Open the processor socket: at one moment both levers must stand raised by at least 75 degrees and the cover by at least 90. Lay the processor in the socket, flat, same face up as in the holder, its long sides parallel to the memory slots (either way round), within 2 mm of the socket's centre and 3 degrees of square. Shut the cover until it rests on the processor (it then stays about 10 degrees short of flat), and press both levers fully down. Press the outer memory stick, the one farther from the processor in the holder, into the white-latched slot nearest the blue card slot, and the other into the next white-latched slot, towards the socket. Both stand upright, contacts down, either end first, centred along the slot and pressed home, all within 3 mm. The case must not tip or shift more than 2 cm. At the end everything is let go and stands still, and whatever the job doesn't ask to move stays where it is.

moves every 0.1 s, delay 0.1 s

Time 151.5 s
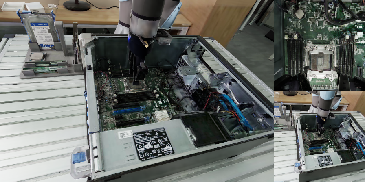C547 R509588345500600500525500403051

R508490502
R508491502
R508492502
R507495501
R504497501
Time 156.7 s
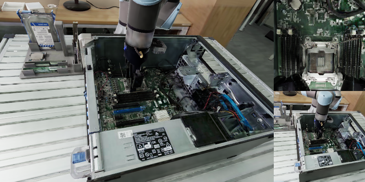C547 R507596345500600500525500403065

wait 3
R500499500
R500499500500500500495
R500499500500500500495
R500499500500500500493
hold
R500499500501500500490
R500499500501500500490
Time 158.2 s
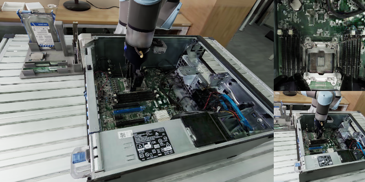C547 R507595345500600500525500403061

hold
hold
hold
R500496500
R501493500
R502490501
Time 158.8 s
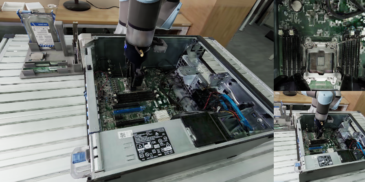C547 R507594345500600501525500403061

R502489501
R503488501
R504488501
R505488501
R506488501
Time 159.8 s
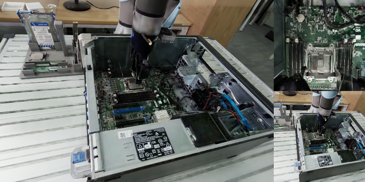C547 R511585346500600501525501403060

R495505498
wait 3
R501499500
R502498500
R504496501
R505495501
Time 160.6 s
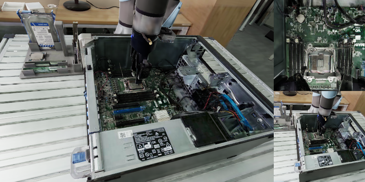C547 R511586346500600501525501403060

R506495501
R506495501
R506495501
R506496501
R503497501500500500514
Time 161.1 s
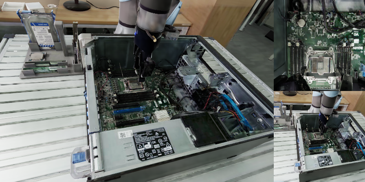C547 R513584346500600501525501403060

R502499500499500500510
R501499500500500500510
hold
hold
hold
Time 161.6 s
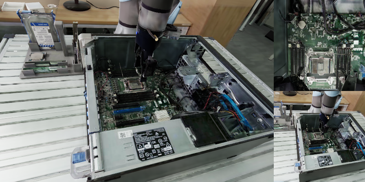C547 R514583347500600501525501403070

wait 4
R496500499
R493501498
R491501498
R492500498
R493500498
R494500498
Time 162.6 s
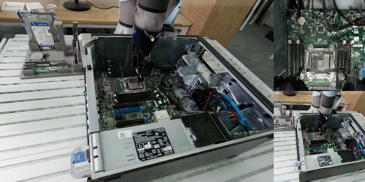C547 R511584346500600501525501403070

R494500498
R494500498
R495500498
R496500499
R496500499499500500480
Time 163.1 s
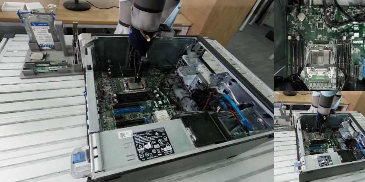C547 R509584345500600501525501403070

R496500499499500500480
R497501500500500500481
R497501500
R497501501
R496500500
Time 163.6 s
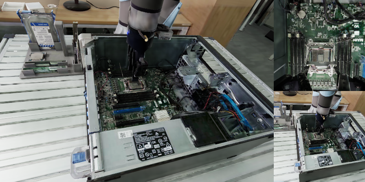C547 R507584345500600501525501403050

R497500500
R497501500
R497501500
R496501500
R496501500
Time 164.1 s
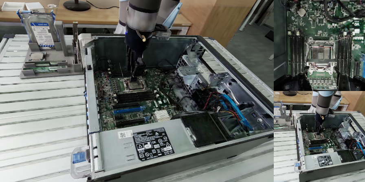C547 R506584345500600501525501403050

R497501500
R498501501
hold
hold
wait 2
R501498503499499500486
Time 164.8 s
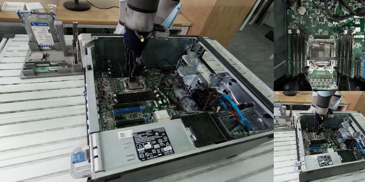C547 R505584345500600501525501403050

R503495505499499500486
R509495506499499500488
R513496505
R517498505
R516497504
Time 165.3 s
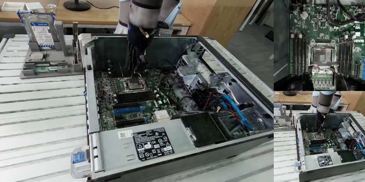C547 R508582347500600499526499403036

R516498504
R515498504
R516498504
R515498504
R515499504
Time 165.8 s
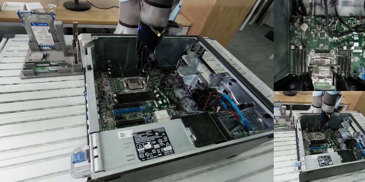C547 R515582348500600499526499403036

R515500505
R510500503
R506500503
R504501501
R501498500
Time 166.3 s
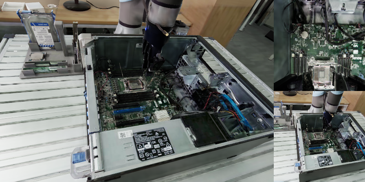C547 R520581350500600499526499403036

R497496499
R483478502500508500508
R473462504500515500508
R466450506500521500515
R467451506500520500508
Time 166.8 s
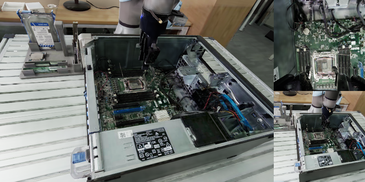C547 R514573351500600500515500401045

R465454509500521500512
R462456511500521500505
R459461516500521500500
R457464519500520500500
R456467522500520500500
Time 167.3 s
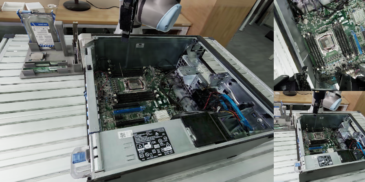C547 R497553356500600500482500402057

R455467522500520500500
R472479513499513500500
R488491505499506500500
hold
hold
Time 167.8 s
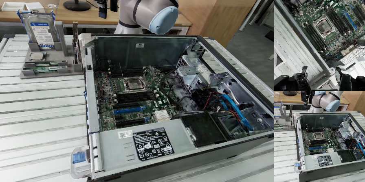C547 R484543363500600499462499408057

hold
R491502497500503500500
R466507491500513500500
R431515487501526500500
R398524489501538500500
R378533501500544500500
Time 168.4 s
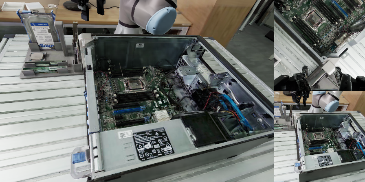C547 R468547359500600500444500417057

R372540517500545500500
R382542531500542500500
R405539536500535500500
R439527529500524500500
R472513515500511500500
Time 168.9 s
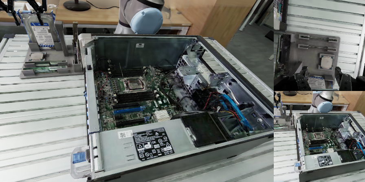C547 R418564369500600500406500467057

R492502504
hold
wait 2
R498507500
R495526499
R493549499
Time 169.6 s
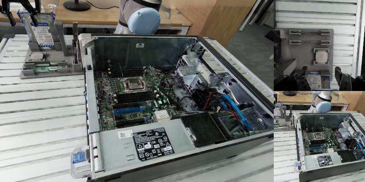C547 R413568371500600500404500473057

R495563500
R499560501
R502543501
R502520501
R501505501
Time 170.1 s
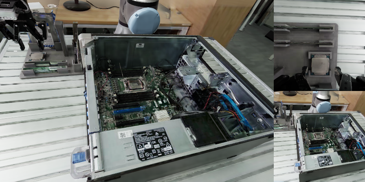C547 R412590371500600500404500473057

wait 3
R501503500
R501505500
R500507500
R500507500
R500506499
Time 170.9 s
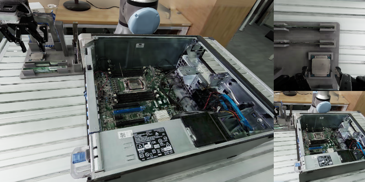C547 R412592371500600500404500473057

R500504500
R500504500
R501504500
R501504500
R501504500
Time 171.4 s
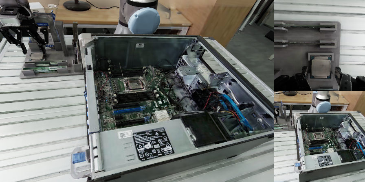C547 R412594371500600500404500473057

R500504499
R500504499
R500503499
R500503500
R500504500
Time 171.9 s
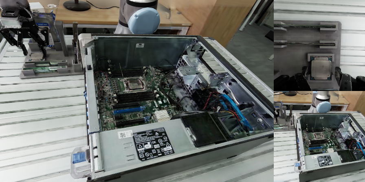C547 R412595371500600500404500472057

R500503500
R500503500
R500503500
R500504500
R500503500
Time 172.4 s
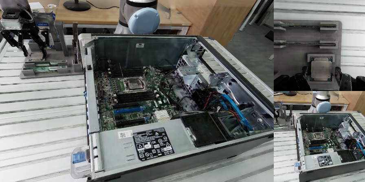C547 R412596371500600500404500472057

R501503500
R501502500
hold
hold
hold
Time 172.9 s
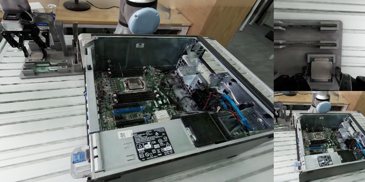C547 R412597371500600500404500472057

hold
R500500500500500500473
R500500500500500500473
R500500500500500500475
R500500500500500500488
R500500500500500500489
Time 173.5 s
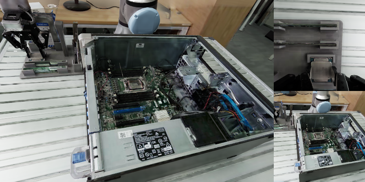C547 R412597371500600500404500473042

R500500500500500500489
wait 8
R500497500
R500494500
R500483500
R499473499
R499455499500492500490
R499443499500484500490
R510440497500477500490
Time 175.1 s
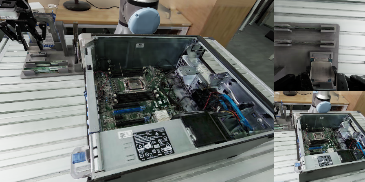C547 R413586371501600500405501468042

R520446494500477501490
R537455490500477501490
R545459487499478501490
R553463486500478500490
R554464486500478500490
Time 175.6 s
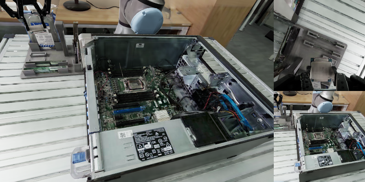C547 R426564367500600500423500437042

R554464486500477500490
R552463486499477500490
R553464486500477500490
R553464486500477500490
R553464486500477501490
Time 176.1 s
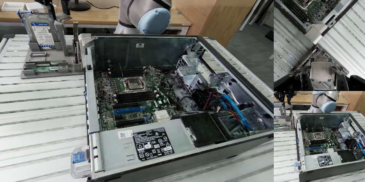C547 R451548361501600500450501413042

R552463486499478500490
R553463486499478500490
R553464486500478500490
R534477491500485501490
R514489496500494501490
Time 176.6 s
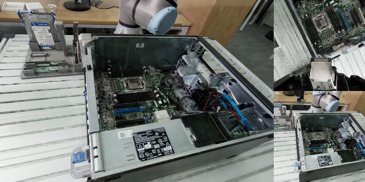C547 R475532355500600500482500402042

hold
hold
hold
R501503497500499500490
R503515491500497500490
R509533482500493500490
